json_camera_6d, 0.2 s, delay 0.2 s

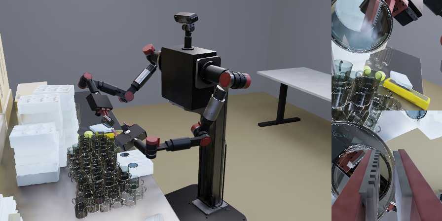R -313 55 1818, 45 84 -28, 46 5 89, 8. L -247 90 1770, -61 -40 69, 78 -48 41, 69. Base. Camera 964, 0 -94 -34
{"right": {"position": [-0.313, 0.055, 1.818], "rotation": [-0.762, 0.533, 0.367, 0.461, 0.049, 0.886], "gripper": 0.008}, "left": {"position": [-0.247, 0.090, 1.770], "rotation": [-0.162, -0.782, -0.601, 0.778, -0.476, 0.410], "gripper": 0.069}, "base": [0.000, 0.000, 0.000]}

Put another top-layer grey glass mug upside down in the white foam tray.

{"right": {"position": [-0.296, 0.042, 1.814], "rotation": [-0.574, 0.608, 0.549, 0.670, -0.038, 0.742], "gripper": 0.002}, "left": {"position": [-0.250, 0.073, 1.758], "rotation": [-0.107, -0.689, -0.717, 0.773, -0.512, 0.376], "gripper": 0.070}, "base": [0.000, 0.000, 0.000]}
